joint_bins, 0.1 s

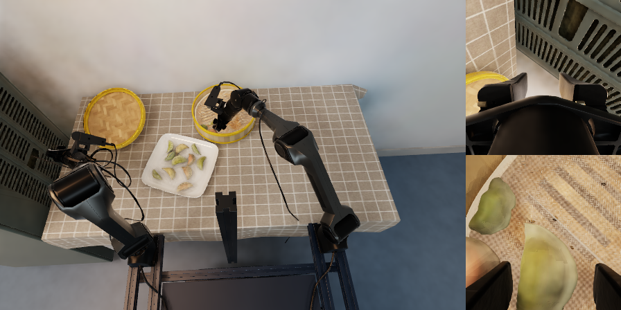R joints 29 144 -124 19 53 -43, 472 47 50, 20 42 -88, 91 -42 0, 49. L joints 35 95 -35 -26 -32 72, 319 572 148, 59 69 -41, -17 60 78, 42. Camera -167 14 936, 48 -2 -88, -6 -100 -1

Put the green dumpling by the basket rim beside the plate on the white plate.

127 128 128 128 128 127 125 128 128 128 128 128 128 104
